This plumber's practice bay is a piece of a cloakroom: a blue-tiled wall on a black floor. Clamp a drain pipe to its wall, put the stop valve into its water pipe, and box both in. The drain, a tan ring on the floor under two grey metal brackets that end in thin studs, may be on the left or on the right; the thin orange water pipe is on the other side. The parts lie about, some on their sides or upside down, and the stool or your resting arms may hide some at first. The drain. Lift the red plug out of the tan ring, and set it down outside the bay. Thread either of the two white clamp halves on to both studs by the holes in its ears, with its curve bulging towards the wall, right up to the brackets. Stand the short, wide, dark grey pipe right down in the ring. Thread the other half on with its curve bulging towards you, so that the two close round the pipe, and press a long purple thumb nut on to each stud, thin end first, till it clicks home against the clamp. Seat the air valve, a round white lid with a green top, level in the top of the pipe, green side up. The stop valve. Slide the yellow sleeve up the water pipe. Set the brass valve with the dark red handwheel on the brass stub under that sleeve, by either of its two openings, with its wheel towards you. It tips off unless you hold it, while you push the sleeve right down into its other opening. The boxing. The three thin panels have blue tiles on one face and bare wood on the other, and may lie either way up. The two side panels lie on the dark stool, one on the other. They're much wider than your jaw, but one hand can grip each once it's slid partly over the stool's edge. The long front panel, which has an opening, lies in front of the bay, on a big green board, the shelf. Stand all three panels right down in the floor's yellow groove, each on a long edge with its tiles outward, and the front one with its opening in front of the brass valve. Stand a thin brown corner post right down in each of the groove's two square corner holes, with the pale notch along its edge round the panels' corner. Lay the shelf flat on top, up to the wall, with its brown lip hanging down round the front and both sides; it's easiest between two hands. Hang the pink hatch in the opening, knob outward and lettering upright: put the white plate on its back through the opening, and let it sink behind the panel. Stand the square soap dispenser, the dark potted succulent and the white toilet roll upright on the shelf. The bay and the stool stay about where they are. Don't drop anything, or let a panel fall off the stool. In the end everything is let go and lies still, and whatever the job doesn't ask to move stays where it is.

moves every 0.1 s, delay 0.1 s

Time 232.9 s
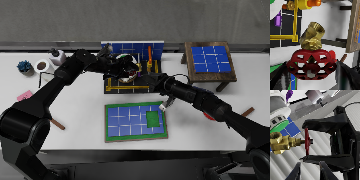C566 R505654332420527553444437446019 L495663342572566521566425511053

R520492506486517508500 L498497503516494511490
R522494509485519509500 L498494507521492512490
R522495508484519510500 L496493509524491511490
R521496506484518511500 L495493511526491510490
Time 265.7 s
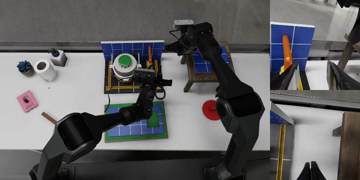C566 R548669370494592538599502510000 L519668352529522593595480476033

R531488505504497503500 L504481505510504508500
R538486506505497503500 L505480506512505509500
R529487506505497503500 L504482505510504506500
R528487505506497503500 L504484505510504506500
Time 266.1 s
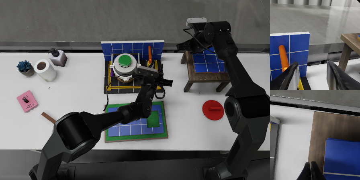C566 R559666371492592538599503513000 L521666353532519593595491469033

R530486504507497503500 L504485505511504508500
R537484504508497502500 L505485506512505509500
R528487504507498502500 L503487505510503507500
R528487503507498502500 L503487505510503507500
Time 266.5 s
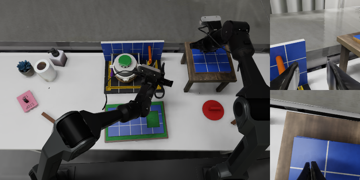C566 R571664371490590542599503516000 L522664354537514592593503463033

R530487501508498502500 L503487504510503507500
R537486501509498502500 L504486505512504509500
R528487502508499502500 L503486504510503506500
R527492500507499502500 L503487504510503506500
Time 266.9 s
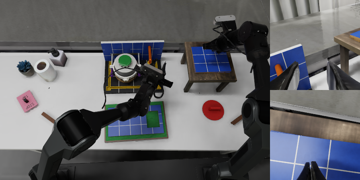C566 R582661370489588546598502518000 L524663354541512591589516458033

R529498497507498502500 L503486504511503506500
R536501494508498501500 L504486504512503508500
R527499498508499501500 L502486504510502505500
R526502496507500501500 L502485504511502505500
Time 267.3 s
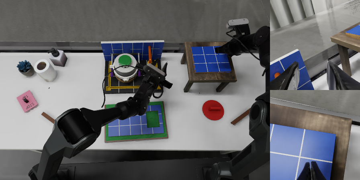C566 R593662368489587549598501521000 L525663355545509589584528454033

R527506493507500501500 L502484504511503505500
R532510489507500501500 L503484504513503506500
R524506494507501501500 L502484503511502504500
R512500500506501501500 L503484503513503506500
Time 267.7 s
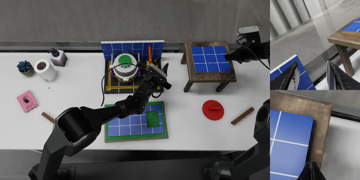C566 R603666363489585551597499522000 L527663355549507587578540452033

R503496505505501502500 L504483503515504508500
R500495506505501503500 L506483502518506510500
R499496506504502503500 L507483502519506511500
R500496506504502503500 L507483501520507511500
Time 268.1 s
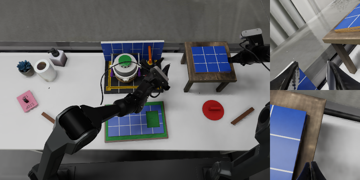C566 R605666363489584553597498523000 L529664355555506583569554451033

R500496506504502503500 L507482501520507510500
R500497505503502503500 L506482500520507509500
R500498503 L506482499520507509500
L506483499520507508500
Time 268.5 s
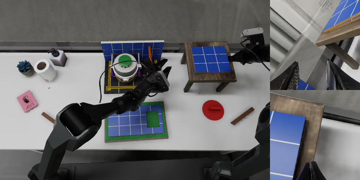C566 R605665364488582555598499522000 L532666354565504576548576455033

L506484499519507508500
L506485498519507507500
L506485498519507507500
L505487498519507506500
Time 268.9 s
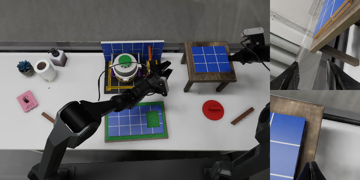C566 R604665364488582556598500521000 L535668352573505568527590465033

L504489499520506506500
L503490499519506505500
L503490500517505503500
L502487502514504500500
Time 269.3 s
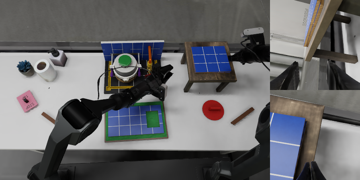C566 R604665364488582556598500521000 L536672350579506561510597478033

L501485503512502498500
L500484503510501496500
L500484503510501496500
L500484503509501496500
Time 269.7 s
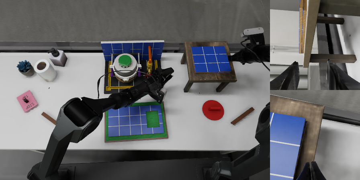C566 R604665364488582556598500521000 L537676348583507555498600491033

L500484504509501496500
L499481505506500494500
L499479506504499492500
L499477507502498491500
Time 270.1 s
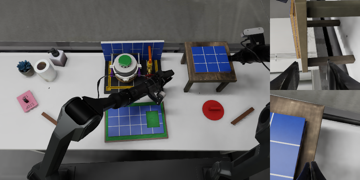C566 R604665364488582556598500521000 L538678347585507552493600498033

L499476508501497490500
L498476508501497490500
L498476508501497490500
L498480507500497492500
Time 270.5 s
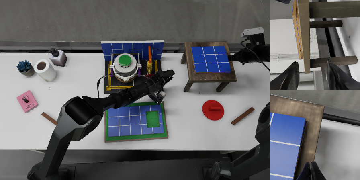C566 R604665364488582556598500521000 L538676348586505551495600499033

L498486506500497494500
L498491503499498497500
L499494501
L500496500
